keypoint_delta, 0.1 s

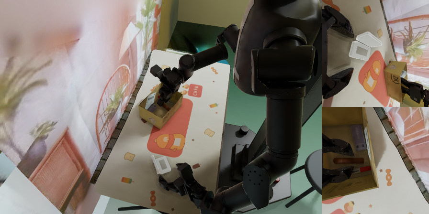R 12 1064 854, -17 97 17, 71 0 70, 31. L 30 1082 467, -49 52 70, 82 0 57, 90. Camera 1093, 0 79 61, 100 0 0

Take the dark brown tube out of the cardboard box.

R499507503502500503496500496 L500500500496500497504500503
